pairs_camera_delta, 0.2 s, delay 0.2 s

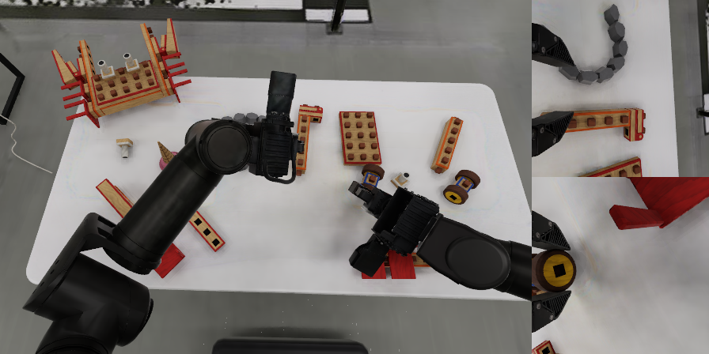R 240 38 752, 0 -17 98, -88 -47 -8, 51. L 31 -79 736, 7 -12 99, 99 12 -5, 57. Camera 740, 0 -39 -92

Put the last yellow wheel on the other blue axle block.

R: position x=+0 y=+5 z=+9 rotation rx=+0.0 ry=+0.1 rz=+0.1 grip=-41 | L: position x=+0 y=+0 z=+0 grip=-1
